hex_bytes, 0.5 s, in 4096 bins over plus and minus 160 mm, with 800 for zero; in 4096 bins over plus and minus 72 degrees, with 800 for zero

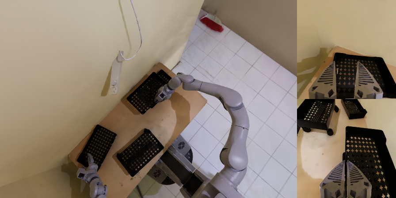R 58 1238 271, -38 90 -22, -70 -13 70, 5. L -478 1242 -188, -54 75 39, 42 -16 89, 84. Camera 1366, -1 97 23, 100 1 0

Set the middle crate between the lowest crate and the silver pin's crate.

D64878AF17EF80680CFFF8008008008008008004B1
